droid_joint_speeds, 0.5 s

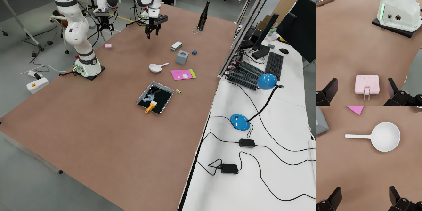R joints 32 -1 16 -126 -1 126 68, 355 -136 237, 0 -1 -100, -33 -94 1, 87. L joints 12 -56 -120 -120 7 172 -82, -133 -148 106, 45 -61 -65, -81 -59 -1, 87. Camera 853 -1153 867, -20 54 -82, 90 44 7

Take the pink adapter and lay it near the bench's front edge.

[0.00, 0.00, 0.00, 0.00, 0.00, 0.00, 0.00, 0.00, -0.01, 0.00, 0.00, 0.00, 0.01, -0.01, 0.00, 0.00]
